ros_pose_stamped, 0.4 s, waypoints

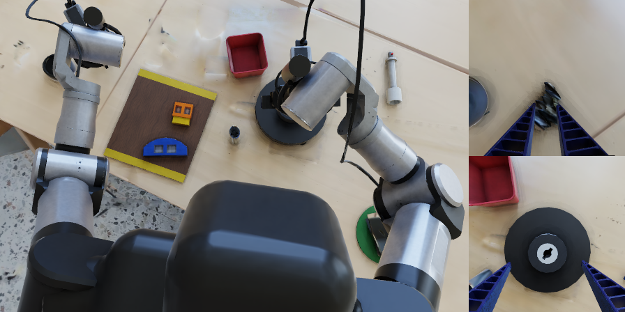R 433 -97 101, 34 6 -94, 18 -98 0, 103. L 535 417 12, 40 31 -86, 63 -78 1, 30. Camera 92 -1 983, 21 3 -98, 14 -99 0
right_pose: {position: {x: 0.4335, y: -0.0965, z: 0.1015}, orientation: {x: -0.981, y: -0.087, z: -0.175, w: 0.016}}
right_gripper: {position: 0.1034}
left_pose: {position: {x: 0.5351, y: 0.4168, z: 0.0121}, orientation: {x: -0.911, y: -0.321, z: -0.246, w: 0.083}}
left_gripper: {position: 0.0305}

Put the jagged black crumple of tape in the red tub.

right_pose: {position: {x: 0.4335, y: -0.0965, z: 0.1015}, orientation: {x: -0.980, y: -0.088, z: -0.175, w: 0.016}}
left_pose: {position: {x: 0.5356, y: 0.4168, z: 0.0229}, orientation: {x: -0.911, y: -0.321, z: -0.248, w: 0.083}}
left_gripper: {position: 0.0286}
